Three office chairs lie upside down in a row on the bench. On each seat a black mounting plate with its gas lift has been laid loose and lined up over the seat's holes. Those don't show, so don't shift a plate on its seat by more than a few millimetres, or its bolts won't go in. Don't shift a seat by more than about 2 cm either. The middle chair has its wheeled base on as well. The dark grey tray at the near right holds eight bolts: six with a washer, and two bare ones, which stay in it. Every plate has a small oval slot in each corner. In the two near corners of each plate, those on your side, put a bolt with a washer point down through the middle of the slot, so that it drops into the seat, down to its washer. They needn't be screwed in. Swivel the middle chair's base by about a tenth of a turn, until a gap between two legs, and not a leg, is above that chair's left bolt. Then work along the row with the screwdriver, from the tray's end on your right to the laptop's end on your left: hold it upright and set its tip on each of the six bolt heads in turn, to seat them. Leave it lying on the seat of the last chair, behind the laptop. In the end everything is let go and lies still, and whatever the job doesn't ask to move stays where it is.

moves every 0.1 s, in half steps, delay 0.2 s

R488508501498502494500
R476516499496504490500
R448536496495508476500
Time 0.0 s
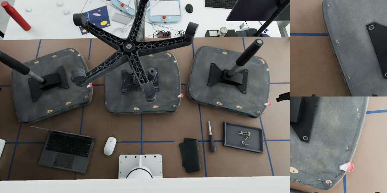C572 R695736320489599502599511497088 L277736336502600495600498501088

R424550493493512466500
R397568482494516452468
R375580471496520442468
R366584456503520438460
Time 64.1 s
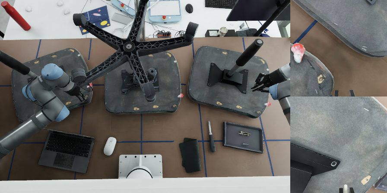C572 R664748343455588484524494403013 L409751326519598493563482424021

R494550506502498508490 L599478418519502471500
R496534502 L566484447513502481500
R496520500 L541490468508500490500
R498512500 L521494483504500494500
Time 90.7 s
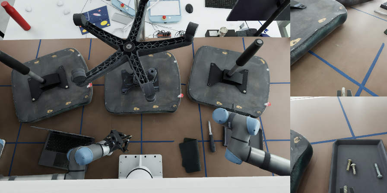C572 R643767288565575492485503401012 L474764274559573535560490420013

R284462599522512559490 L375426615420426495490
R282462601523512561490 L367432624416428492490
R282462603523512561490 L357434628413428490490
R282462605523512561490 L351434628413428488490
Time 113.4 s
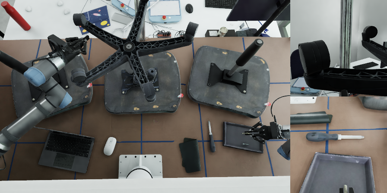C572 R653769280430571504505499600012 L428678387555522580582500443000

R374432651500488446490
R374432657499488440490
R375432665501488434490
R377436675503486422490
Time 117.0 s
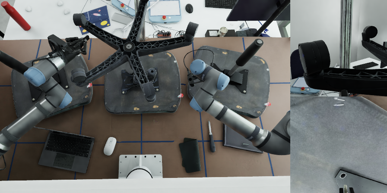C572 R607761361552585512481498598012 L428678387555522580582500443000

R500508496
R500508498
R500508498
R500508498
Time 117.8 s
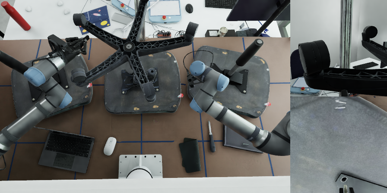C572 R607762360552585512481498598012 L428678387555522580582500443000

R502508498
R502510498
R502510498
R502510498
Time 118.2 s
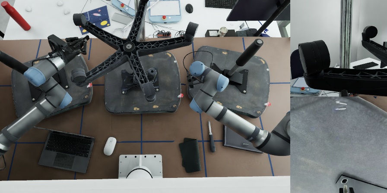C572 R607763360552585512481498598012 L428678387555522580582500443000

R502510500
R502510500
R502508500
R502508500
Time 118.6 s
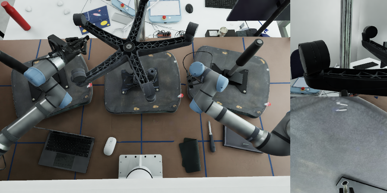C572 R607764360552585512481498598012 L428678387555522580582500443000

R502508500
R502508500
R502508500
R502508500
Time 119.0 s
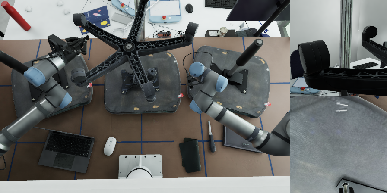C572 R607765360552585512481498598012 L428678387555522580582500443000

R502510500
R502510500
R502510500
R502506500
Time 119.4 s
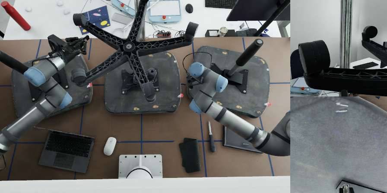C572 R607766360552585512481498598012 L428678387555522580582500443000

R502504498
hold
hold
hold
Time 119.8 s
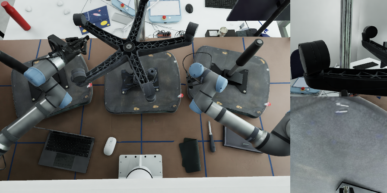C572 R607767360552585512481498598012 L428678387555522580582500443000

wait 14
R500500502500500500514
hold
R500500502500500500509
R500500500500500500509
R498496500
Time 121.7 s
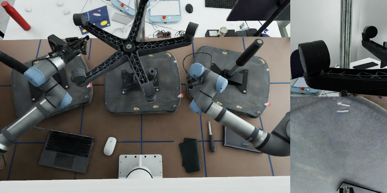C572 R607767360552585512481498598015 L428678387555522580582500443000

R496492500500500500495
R490476498
R484462497
R478442491502502502500
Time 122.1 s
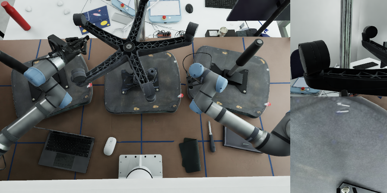C572 R607767360552585512481498598021 L428678387555522580582500443000

R471426483504504502500
R470426457510514508500
R469432433519524513500
R474458393529540523523
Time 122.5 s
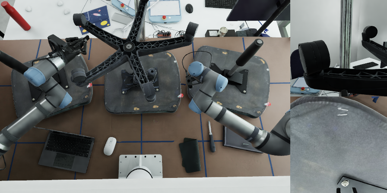C572 R604761359552585512482497598021 L428678387555522580582500443000

R478484357539552530523
R481508329548564536523
R484522312552572542523
R488528304554576544510
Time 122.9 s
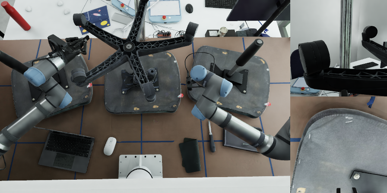C572 R601755348547587514497485599027 L428678387555522580582500443000

R490532302554580548500
R492530302552582550500
R492530306550582552500
R496528310546584554500
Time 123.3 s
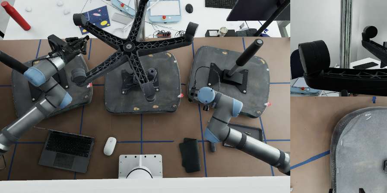C572 R599759325536591522531466589044 L428678387555522580582500443000

R498526316544584556500
R505524322540584558500
R509520327539584560500
R515516337535584565500
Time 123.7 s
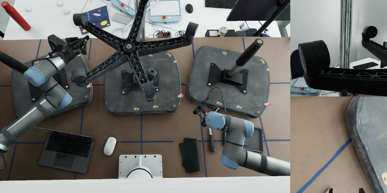C572 R599763302525592530566461565044 L428678387555522580582500443000

R520514345531582567500
R524510363525576565500
R527506377519570563500
R524502405512556552500
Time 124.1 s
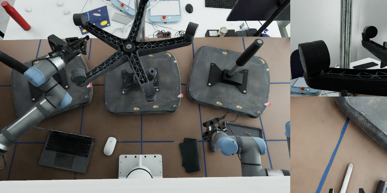C572 R600766282513592537591474532044 L428678387555522580582500443000

R521500427508544542500
R516500453505528528500
R511498474503518516500
R505498486502508510500
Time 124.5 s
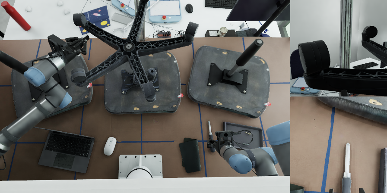C572 R603767269502591541600495506044 L428678387555522580582500443000

R504498494500504504500
hold
hold
hold
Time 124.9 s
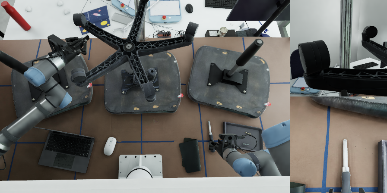C572 R604767267500591542600500501044 L428678387555522580582500443000

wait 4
R500510506 L500500504
R500520510 L502500506
R501542522 L509500516
R501560532 L513500521
R502572538 L519498529500502500500
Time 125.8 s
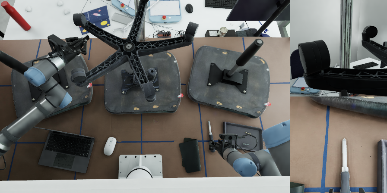C572 R605768267500591542600500501044 L428679387555522580582500443000

R502578542 L521498535
R502572538 L524498539500508500500
R501564532 L524498541500510500500
R499548524 L526498543500516500500
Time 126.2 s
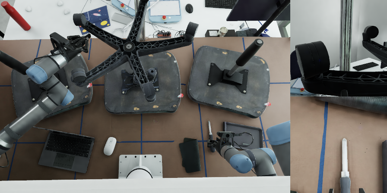C572 R605775271500591542600500501044 L430679390556522580582500443000

R499534516 L528498545502522500500
R498520510502500500460 L534496551502528500500
R498512506502500500460 L538496554502532498500
R498506504500500500460 L542494556502536498500
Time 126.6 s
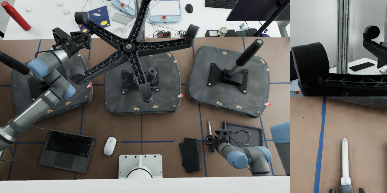C572 R605782274500591542600500501044 L433678395560522577579500438000

L546494558502538498500
R498500502500500500469 L548494556502538498500
R500500500500500500478 L550494554502538498500
R500500500500500500478 L548494550502538498500
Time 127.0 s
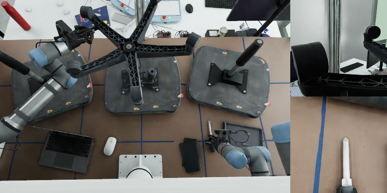C572 R605783275500591542600500501022 L439678402571520568569500428000

R500500500500500500478 L548494546502536498500
L544494540502532498500
L541494534502530500500
L537494528502526500500
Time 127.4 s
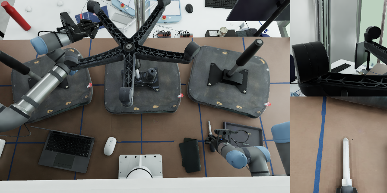C572 R605783275500591542600500501022 L444678408581519556557500418000

L533494525500522500500
L529494521500520500500
L527494519500516500500
L523494515500514500500
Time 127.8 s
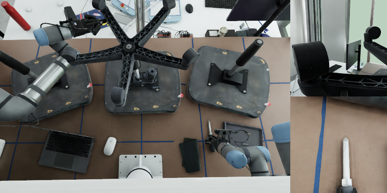C572 R605783275500591542600500501022 L449678412587519546547500412000

L521496513500512498500
L514496509500510498500
L512496507500508500500
L508496506
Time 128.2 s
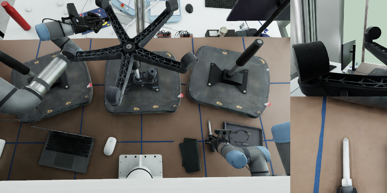C572 R605783275500591542600500501022 L452677414589519541542500409000

L504496504
L502496502
hold
hold
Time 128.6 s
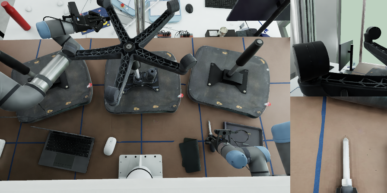C572 R605783275500591542600500501022 L453677414590519539539500408000

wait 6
R500494500 L492502496
R500488500 L486502495
R500462500 L467508487502500500500
R502438500 L451516484504500502500
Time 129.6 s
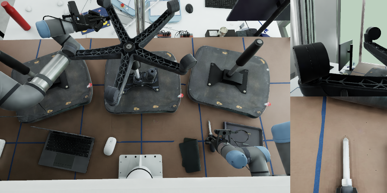C572 R605783275500591542600500501022 L453677414590519538539500408000

R502408510502506506490 L441540486513500513500
R505388518502512512490 L436562493521500523500
R508384542503526526490 L442600508534502541500
R511388564506536538490 L451632522546504554500
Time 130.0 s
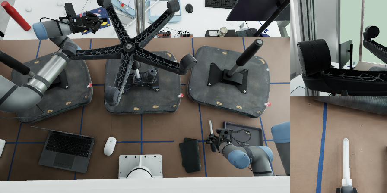C572 R605776275499591542600501500022 L449678413590519539539502408000

R518404587506550554490 L459656524557508566500
R522418605507560566490 L465676521565514573500
R533432613505566574490 L464680503571520575540
R541440616503570580490 L463676488573528575540
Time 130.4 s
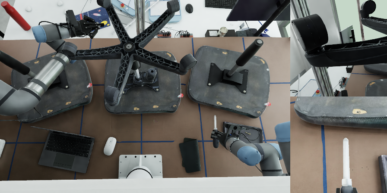C572 R606763282492589544598515487022 L442691415586530542535526410000

R551446616503572582490 L460662464577534573540
R557448614502572586490 L460648442577540571540
R563448611500570586490 L456626416579546567540
R567450609500568588490 L456608394579550565529
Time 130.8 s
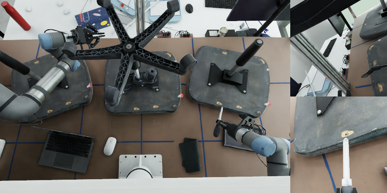C572 R610756296478584550581544461022 L438712415579542545513560421018

R573448607498568588490 L457578370579554563515
R575448607496568590490 L458554350579556561514
R578446605494566590490 L465520329577558559507
R580446605492566590490 L470494313577558559500
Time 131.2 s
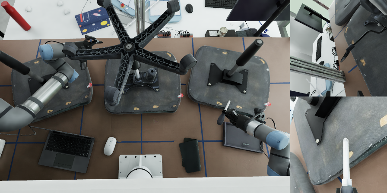C572 R618750309466573559545568442022 L433725403575548544479582446050

R584444603490566591490 L480464299574558557500
R588444602488564591490 L489442290574556555500
R594446600484564591490 L499426284574556551500
R598446596480564591490 L507416280572558549500
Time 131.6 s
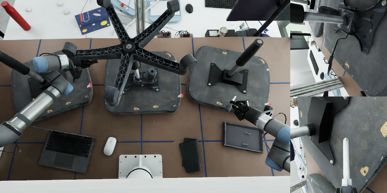C572 R628744322458561567500574433022 L429725382573553543450585482054

R604450590476562589490 L515416277574560545500
R608452586472562589490 L521420277576562541500
R611458577468562587490 L523432277578566535500
R615462571464562586490 L523442279579570531500
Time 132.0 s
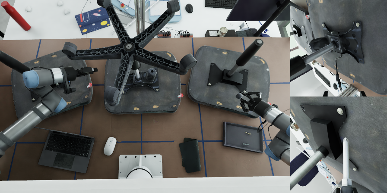C572 R639738333457550575456560434022 L429716357572555542434572521054

R611474563463558580490 L519456283579574525500
R606484556463554576490 L517468285579576521500
R588500544469544561490 L513476289579578517500
R573512533472536549490 L509482289579580513500
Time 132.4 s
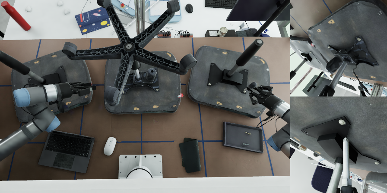C572 R653734342459546579423529443022 L432709330577552538437549560054

R549520522481524533490 L506484306574576509500
R531524513487516521490 L502484320568570507500
R516518507493508512490 L500486356554556504500
R508512504496504506490 L499488386544544502500
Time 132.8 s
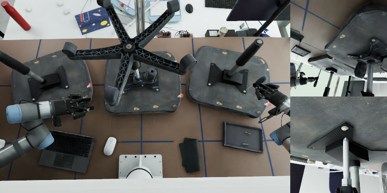C572 R662735347462547579411505454022 L433707306584546527460522589054

R504508502 L499492426528530501500
L500496454518518499500
L499498474508510500500
L499500486504506500500
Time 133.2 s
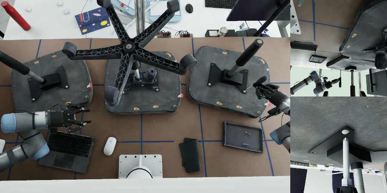C572 R663737347462548579410501456022 L433705291588543519478503598054

L500500492
L500500494
hold
hold
